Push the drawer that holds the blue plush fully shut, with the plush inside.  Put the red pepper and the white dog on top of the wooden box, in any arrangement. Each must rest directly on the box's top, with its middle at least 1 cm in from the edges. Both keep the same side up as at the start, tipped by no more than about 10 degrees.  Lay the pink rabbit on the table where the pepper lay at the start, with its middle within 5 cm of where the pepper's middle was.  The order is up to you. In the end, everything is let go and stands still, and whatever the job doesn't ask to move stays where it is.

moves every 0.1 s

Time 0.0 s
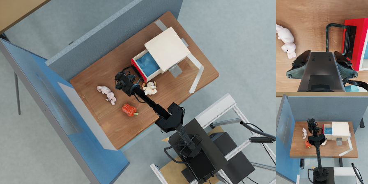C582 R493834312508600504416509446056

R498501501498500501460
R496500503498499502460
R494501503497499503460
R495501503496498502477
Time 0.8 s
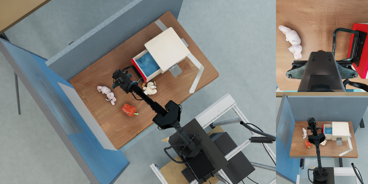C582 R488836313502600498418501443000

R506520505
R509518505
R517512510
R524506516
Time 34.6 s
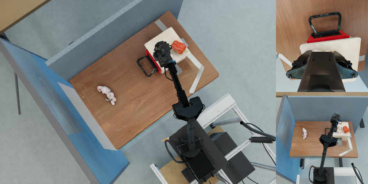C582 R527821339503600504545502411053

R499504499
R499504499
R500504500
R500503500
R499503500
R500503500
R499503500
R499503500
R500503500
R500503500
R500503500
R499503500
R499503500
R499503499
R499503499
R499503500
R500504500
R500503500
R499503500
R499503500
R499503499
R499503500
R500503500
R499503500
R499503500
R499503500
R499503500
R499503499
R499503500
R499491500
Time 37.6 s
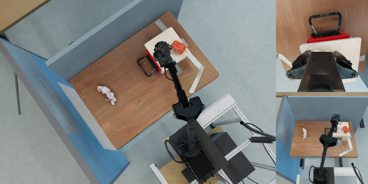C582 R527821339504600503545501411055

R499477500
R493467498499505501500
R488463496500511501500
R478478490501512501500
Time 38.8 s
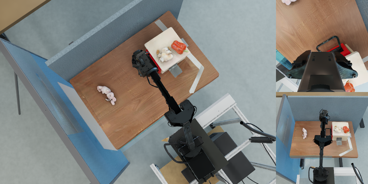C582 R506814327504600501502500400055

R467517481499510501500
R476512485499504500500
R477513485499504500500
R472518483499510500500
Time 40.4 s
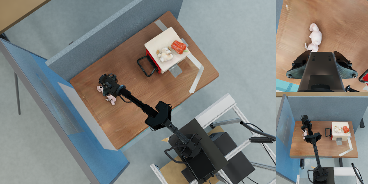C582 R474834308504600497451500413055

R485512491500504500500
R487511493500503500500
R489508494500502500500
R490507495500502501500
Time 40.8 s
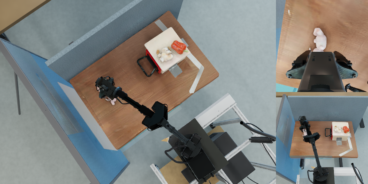C582 R470837305505600497447500415055

R491507496
R492507495500502500500
R493504496
R496502499
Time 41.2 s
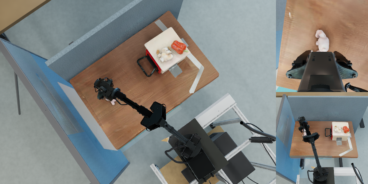C582 R469838304504600497445500417055

R498501502
R498501503
R498501501
R499502501
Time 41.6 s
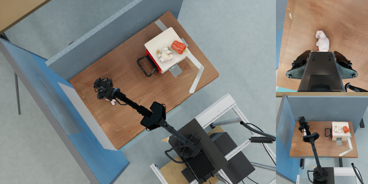C582 R468838305504600497445500417055

hold
R498501501
hold
hold
R498501500
R498501500
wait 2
R499509501
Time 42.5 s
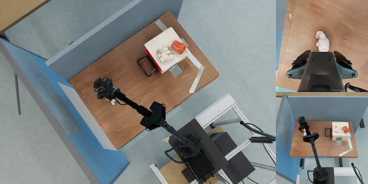C582 R468839305504600498445500417055

R499517501
R500518500
R501513499
R502511499
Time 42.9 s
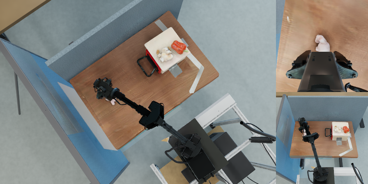C582 R467843306502600498445500417055

R502512499
R503513498
R503512498
R502511499
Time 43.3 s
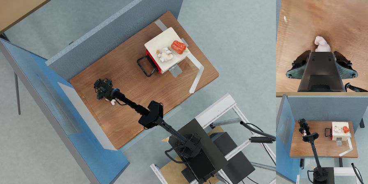C582 R467846306502600498445500417055

R502510499
R503509499
R503508498
R502506498499500499460
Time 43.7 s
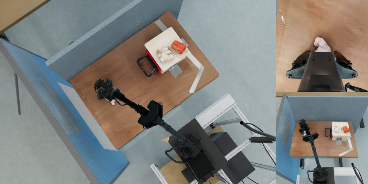C582 R467848305502600498445500417048

R503505499499500499460
R502504499499500499460
R502504498499500499475
R502503498499500499475
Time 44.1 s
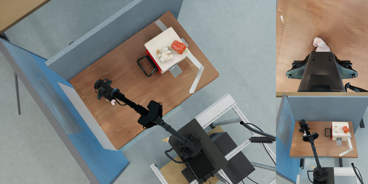C582 R467849305503600498445500417026

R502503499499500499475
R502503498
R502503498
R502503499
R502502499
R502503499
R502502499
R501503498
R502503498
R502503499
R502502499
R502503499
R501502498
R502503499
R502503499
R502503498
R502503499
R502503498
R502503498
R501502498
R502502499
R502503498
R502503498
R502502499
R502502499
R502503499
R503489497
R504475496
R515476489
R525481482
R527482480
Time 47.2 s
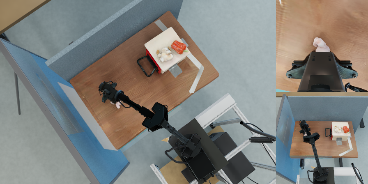C582 R475844301506600496444500417026

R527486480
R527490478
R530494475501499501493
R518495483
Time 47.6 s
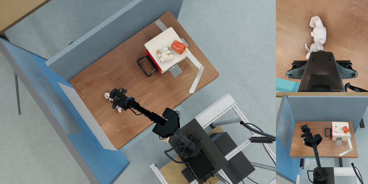C582 R485842293505600496444500417000

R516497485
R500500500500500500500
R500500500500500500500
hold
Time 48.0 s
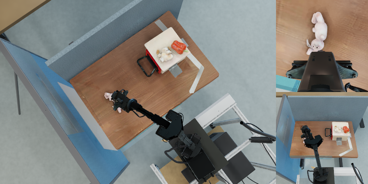C582 R486841292503600498445500417000

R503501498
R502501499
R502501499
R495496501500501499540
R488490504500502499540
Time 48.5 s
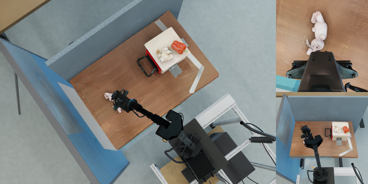C582 R485839292503600498443500418021

R484492506500502500540
R486500504500502499525
R489505502499501498512
R491503501
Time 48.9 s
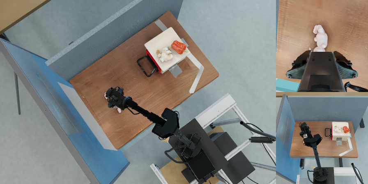C582 R480838295502600498442500419055

R492502501
R493502500499501498500
R493502500
R493502500
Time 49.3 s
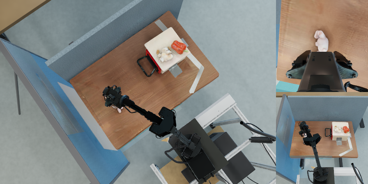C582 R477838296503600498441500419055

R497501500
R500501500
hold
hold
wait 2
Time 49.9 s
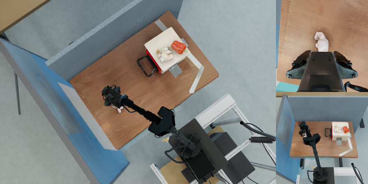C582 R477839296503600497441500419055

hold
hold
hold
R499508500
R499516500
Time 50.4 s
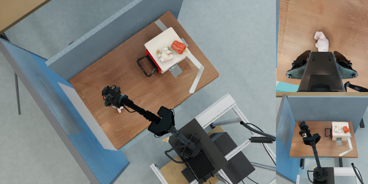C582 R477840296504600497441500419055

R500518500
R500511500
R500509500
R500510499
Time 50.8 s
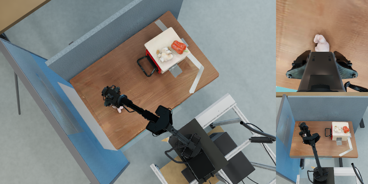C582 R476844297504600497441500419055

R501511499
R502511499
R502511499
R502510499
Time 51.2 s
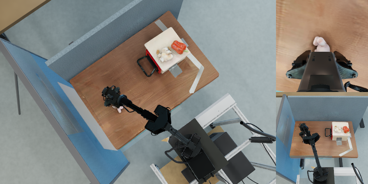C582 R476847297504600497441500419055

R502508499
R502507498
R502505499500500500460
R502504498500500500460
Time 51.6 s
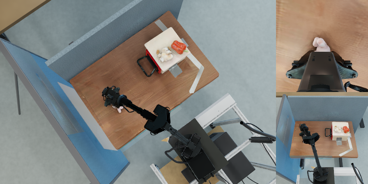C582 R476848297504600497441500419034

R502504499500500500460
R502503499500501500475
R502503499500500500475
R502503499500500500475
R502503499
R502502499
R502502499
R502502499
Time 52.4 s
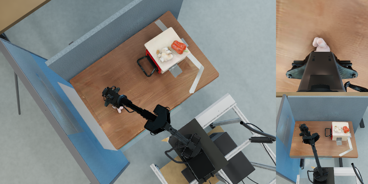C582 R476849297503600497441500420026

R502502499
R501502499
R501501499
R501501499
R501501499
R501501499
R501501499
R501501499
R501501499
R501501499
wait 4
R503489498
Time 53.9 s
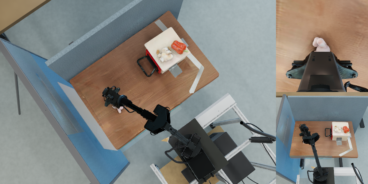C582 R476849297503600497441500420026

R505478497
R516480492
R526485487
R525486488
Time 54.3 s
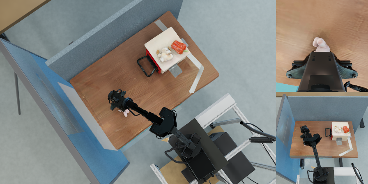C582 R485846292507600495440500420026

R524491491
R523496492
R522497493
R517496496
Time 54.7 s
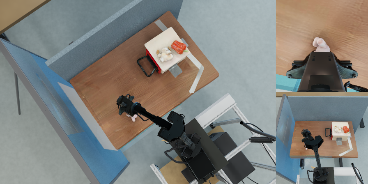C582 R493845286506600495440500420026

R510501499
R505505502
R504507502
R504506502
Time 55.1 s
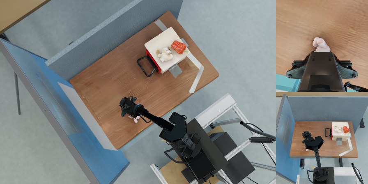C582 R495847285505600496440500420026

R503506503
R503506503
R503505502
R502503502
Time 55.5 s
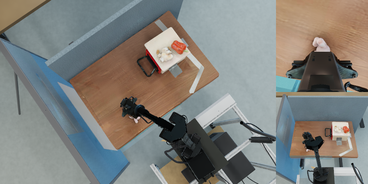C582 R496848285503600497441500420026

R500504501
R501503502500500499531
R501502502500500499531
R501501502500500500524
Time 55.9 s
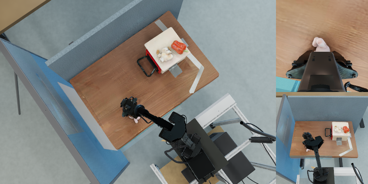C582 R496849285504600497441500420052

R500501502500500500506
R500500503
R501501502
R501501502
R501500502
R500500503
R500501503
R501501502
R501501502
R500500502
R500500502
R500501502
R501501502
R501500502
R500500503
R500501502
R500501502
R501501502
R501500502
R500500503
R500500503
R501501502
R501501502
R500500502
R500500502
R500500502
R500500503
R500500503
R501501502
R500488502
R500474502
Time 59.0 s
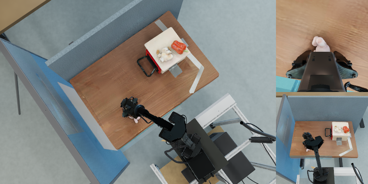C582 R497848284506600496441500419055

R500460503
R497449505502500502500
R495464506503500504500
R496483505502500504500
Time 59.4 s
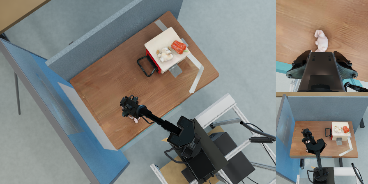C582 R497836285506600496441500419055

R498494504
R498495504
R498495503
R498495503
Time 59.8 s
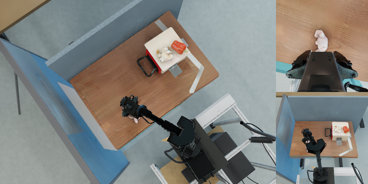C582 R497836285506600496441500419055

R498495503
R499495504
R498495503
R499496502
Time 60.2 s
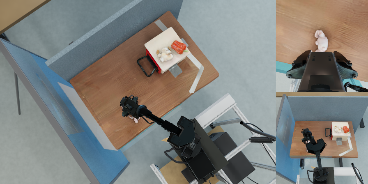C582 R497836285506600496441500419055

R499497502
R499496502
R499497502
R498497502
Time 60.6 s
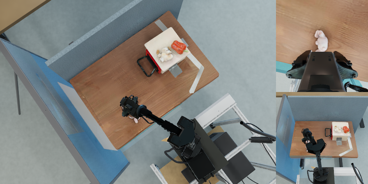C582 R497836285506600496441500419055

R498496502
R499497502
R499497502
R499497502
R498496502
R498496502
R499497502
R499497502
R499497502
R499497502
R499497502
R499497502
R499497502
R499497502
R499497502
R499497502
R498496502
R498496502
R499497501
R499497502
R499497502
done
